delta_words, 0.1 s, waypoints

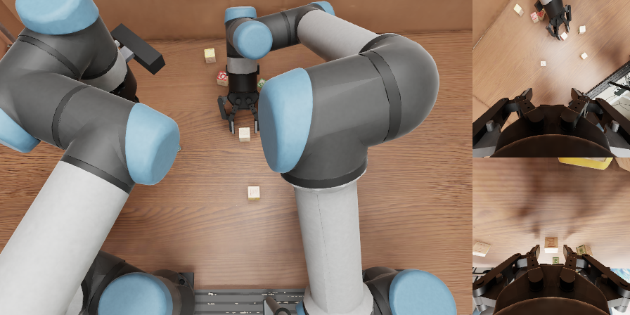R -17 879 420, 1 74 -67, 100 0 2, 53. L -213 585 299, 0 100 0, 74 0 -67, 85. Camera 916, -4 93 35, 100 4 0

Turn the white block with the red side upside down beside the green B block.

R up 15 near 8 tipaway 28 tipleft 1 open 1 L right 0
